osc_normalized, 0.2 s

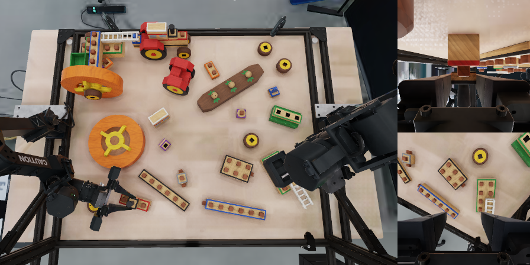R -128 -233 253, -10 15 -98, 44 -88 -18, 51. L -240 192 50, -27 -89 -37, 96 -29 0, 31. Camera -172 -22 805, 20 0 -98, -1 -100 0

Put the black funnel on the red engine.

[0.000, 0.000, 0.000, 0.000, 0.000, 0.000, -0.30, 0.002, 0.001, -0.019, 0.000, 0.000, 0.000, 1.00]
